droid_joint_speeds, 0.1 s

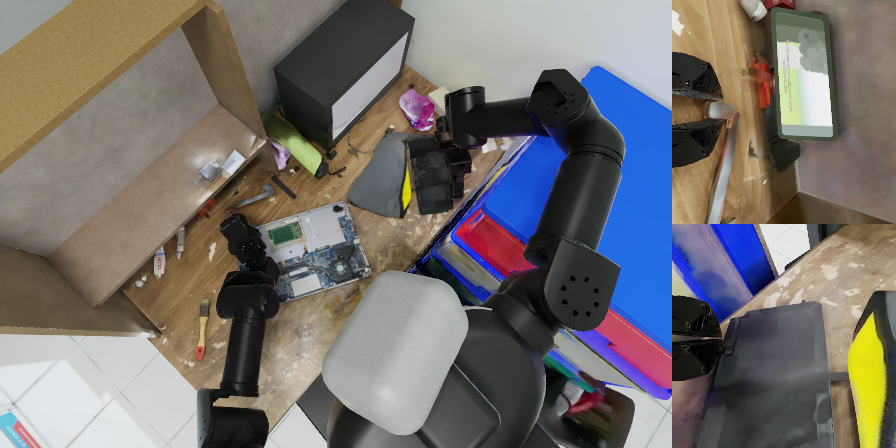R joints -102 -67 146 -86 -46 37 61, 222 -485 13, -47 18 -86, 66 -57 -48, 0. L joints -31 18 -54 -79 54 17 43, 601 47 19, 84 -6 -54, -8 -100 -1, 19. Camera 152 40 1092, 22 -19 -96, -66 -75 0

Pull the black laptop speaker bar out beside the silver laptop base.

[0.07, 0.12, -0.09, -0.01, -0.15, 0.10, -0.07, 1.00, 0.06, 0.01, -0.02, -0.04, -0.02, -0.04, 0.02, 0.95]
